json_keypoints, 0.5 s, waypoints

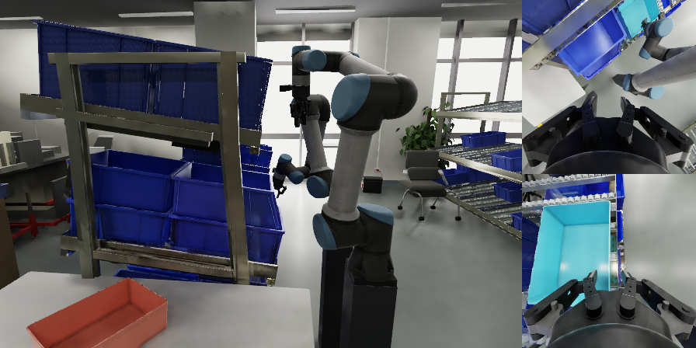R 373 -555 172, 26 -37 -89, -96 -7 -26, 50. L 236 -43 654, -3 -15 -99, -56 -82 14, 50. Camera 304 1259 718, 8 -97 -22, -100 -8 0
{"right": {"points": [341.5, -509.7, 278.2, 407.0, -552.1, 180.5, 339.5, -557.0, 162.5]}, "left": {"points": [239.9, -25.2, 772.2, 216.9, -71.6, 658.4, 255.8, -14.1, 648.7]}}

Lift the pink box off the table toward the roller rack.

{"right": {"points": [347.3, -383.4, 405.3, 409.9, -444.7, 316.2, 343.3, -441.2, 294.5]}, "left": {"points": [240.0, -25.4, 772.1, 217.0, -71.4, 658.2, 255.7, -14.3, 648.7]}}
